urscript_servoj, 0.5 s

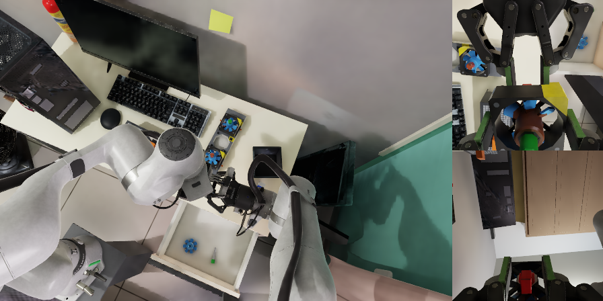R joints -1 19 8 -136 86 91 28, 406 15 232, -17 98 0, -98 -17 0, 33. L joints 6 -13 -38 -131 -10 121 56, 402 37 278, 0 0 -100, -99 -17 0, 73. Camera 294 -122 1147, 26 13 -96, 47 -88 1
servoj([-0.0207, 0.3250, 0.1432, -2.3729, 1.5004, 1.5855, 0.4852]) # right
rq_move(156) # right
servoj([0.1037, -0.2324, -0.6553, -2.2921, -0.1670, 2.1064, 0.9802]) # left
rq_move(39) # left

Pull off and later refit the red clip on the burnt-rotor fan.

servoj([-0.0227, 0.3011, 0.1427, -2.3773, 1.5005, 1.5805, 0.5042]) # right
rq_move(203) # right
servoj([0.1037, -0.2324, -0.6553, -2.2914, -0.1670, 2.1044, 0.9802]) # left
rq_move(157) # left
